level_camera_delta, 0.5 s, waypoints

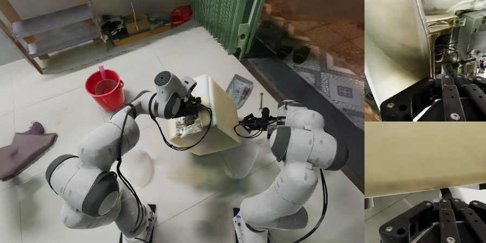R 324 1048 622, -88 36 31, 30 -9 95, 0. L 47 852 602, 38 89 24, -92 38 5, 0. Camera 1218, -1 86 52, 100 2 0

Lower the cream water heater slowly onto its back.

R520525498500499501500 L557494498502499518500
